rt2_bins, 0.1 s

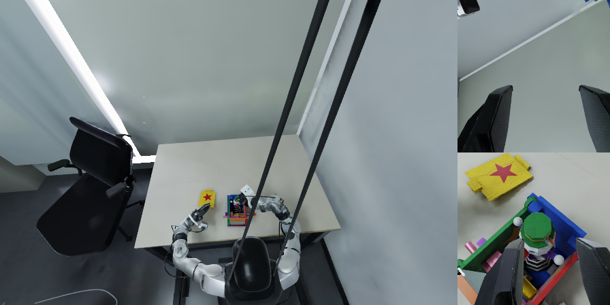R 361 -17 187, 58 48 -66, 64 -77 -1, 33. L 354 165 154, 52 -80 31, 61 9 -79, 48. Camera -77 75 1094, 65 -4 -76, -9 -100 -2

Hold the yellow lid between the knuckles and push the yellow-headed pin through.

0 128 130 131 133 130 133 255 127 132 126 110 138 137 106
